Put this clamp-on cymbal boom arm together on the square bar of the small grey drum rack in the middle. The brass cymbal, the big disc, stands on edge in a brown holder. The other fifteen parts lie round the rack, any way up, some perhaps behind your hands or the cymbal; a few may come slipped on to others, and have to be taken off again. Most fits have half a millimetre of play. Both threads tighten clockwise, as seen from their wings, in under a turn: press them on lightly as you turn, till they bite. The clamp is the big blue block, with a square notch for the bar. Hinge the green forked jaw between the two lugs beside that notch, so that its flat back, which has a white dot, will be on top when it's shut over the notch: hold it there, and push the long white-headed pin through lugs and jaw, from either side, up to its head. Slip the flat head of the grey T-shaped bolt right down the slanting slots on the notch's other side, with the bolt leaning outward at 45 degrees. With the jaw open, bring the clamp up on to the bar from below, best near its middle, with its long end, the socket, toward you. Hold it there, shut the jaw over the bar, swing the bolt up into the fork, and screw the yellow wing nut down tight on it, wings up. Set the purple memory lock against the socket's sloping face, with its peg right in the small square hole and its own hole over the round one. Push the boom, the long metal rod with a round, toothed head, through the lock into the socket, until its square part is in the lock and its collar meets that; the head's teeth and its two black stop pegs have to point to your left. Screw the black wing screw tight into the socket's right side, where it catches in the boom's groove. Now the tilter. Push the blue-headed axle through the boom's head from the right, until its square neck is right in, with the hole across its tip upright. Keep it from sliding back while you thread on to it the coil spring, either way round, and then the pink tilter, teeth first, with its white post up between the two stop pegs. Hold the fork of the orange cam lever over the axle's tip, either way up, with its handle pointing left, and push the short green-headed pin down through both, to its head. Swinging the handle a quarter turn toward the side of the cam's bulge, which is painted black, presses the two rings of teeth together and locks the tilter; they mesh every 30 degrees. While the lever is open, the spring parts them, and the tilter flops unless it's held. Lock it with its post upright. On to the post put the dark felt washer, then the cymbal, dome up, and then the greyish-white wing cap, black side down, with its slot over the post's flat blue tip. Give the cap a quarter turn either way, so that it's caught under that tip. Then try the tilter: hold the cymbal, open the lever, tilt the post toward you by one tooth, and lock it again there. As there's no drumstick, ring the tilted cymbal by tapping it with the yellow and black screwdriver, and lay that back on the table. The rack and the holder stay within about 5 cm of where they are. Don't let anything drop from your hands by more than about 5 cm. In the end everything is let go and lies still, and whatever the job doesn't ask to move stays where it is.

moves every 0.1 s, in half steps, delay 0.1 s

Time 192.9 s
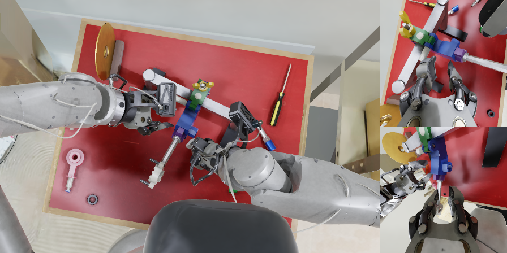C580 R504777284451579537560561448024e612720241 L491787301572570501499502400025e415674275

R549506516515500482500e515466501
R563506523521500477500
R549504520516500482500
R550504513515498482500
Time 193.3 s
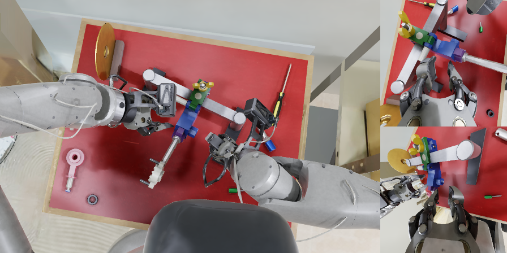C580 R514778288462580547568559455024e615715240 L491787300571570501499502400025e415674275

R564504519521496477500
R550504511516498482500e515470495
R551504507516498482500e515468493
R565502514523494476500
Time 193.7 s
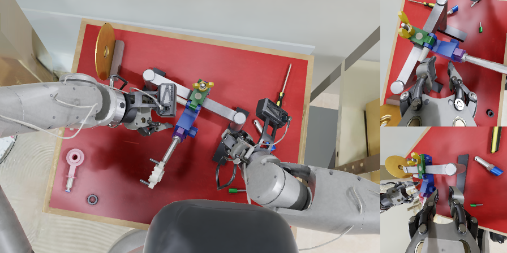C580 R524779291471578556576554464024e618712237 L491787300571570501499502400025e416674275

R549504509515496484500
R550504505513496485500
R563502508521492477500
R548506504515496482500e513474487
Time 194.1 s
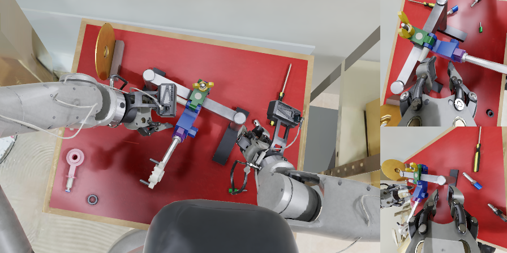C580 R535780294479572566584548475024e621708234 L491787300571570501499502400025e416674275

R544506496513492485500e515472484
R555500498522486481500
R568506491523486476500
R566508485523484476500
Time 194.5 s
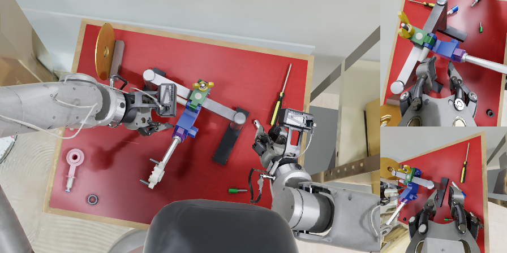C580 R545780294483564575592538489024e625704229 L491787300571570501499502400025e416674275

R561510478522480479500
R561514472520480479500
R557518463520478481500
R552524456519478483500
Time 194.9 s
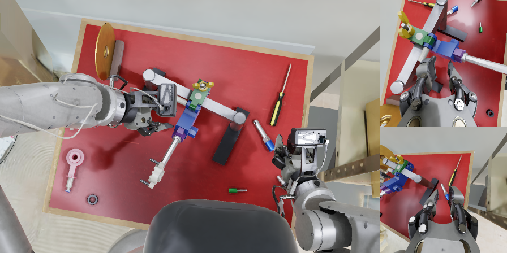C580 R555782290478553582597524510024e630700219 L491787300571570501499502400025e416674275

R549532446515476484500
R542532441515474484500
R532522462508486490500
R524524462505488495500
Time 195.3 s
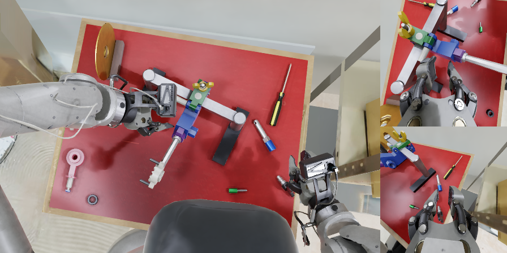C580 R563787279468546583595511530024e633698208 L491787300571570501499502400025e416674275

R516528451509480496500
R522538444507480494500e504508464
R518540443503482495500e504510470
R516538445502486498500
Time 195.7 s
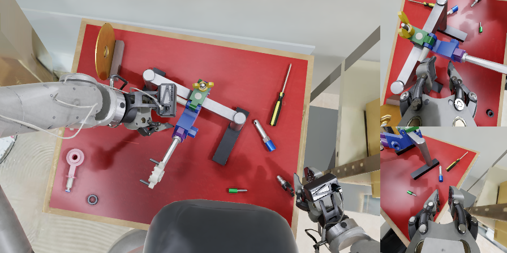C580 R565792270457542580589506544024e634699203 L491787300571570501499502400025e416674275

R511534448502486498500
R509530459502488498500
R505520474502492498500
R500516482502492500500
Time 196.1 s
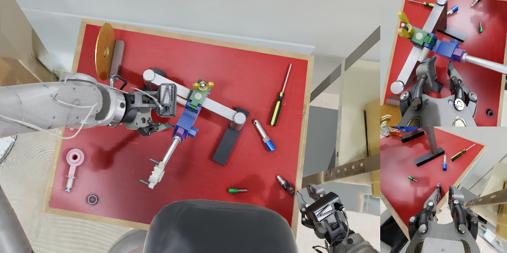C580 R567799260451542576585504552024e634701203 L491787300571570501499502400025e416674275

R497514486502492500500
R497518486500492500500
R496512491502494500500
R496510493502494500500
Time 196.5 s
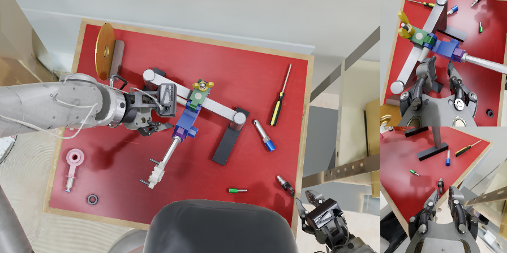C580 R567802257447542574582504557024e633702205 L491787300571570501499502400025e416674275

R496510493
R497510495502494500500
R496510493
R497506497
